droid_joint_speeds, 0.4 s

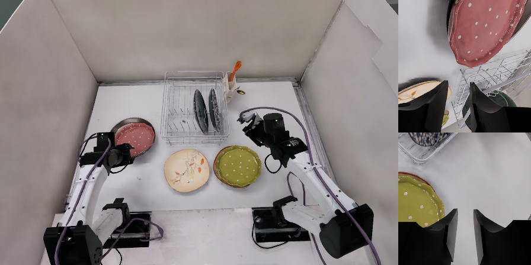R joints 18 59 47 -25 -2 -32, 302 -219 192, 74 28 -61, 60 -69 40, 23. L joints 1 56 40 -43 -1 -98, 255 281 131, 51 3 -86, 85 17 50, 29. Camera -163 12 968, 52 -1 -86, -3 -100 -1

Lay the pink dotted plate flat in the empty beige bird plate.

[-0.02, 0.00, 0.01, -0.01, -0.03, 0.00, 0.76, 0.01, -0.02, -0.01, 0.01, 0.01, 0.01, 0.69]
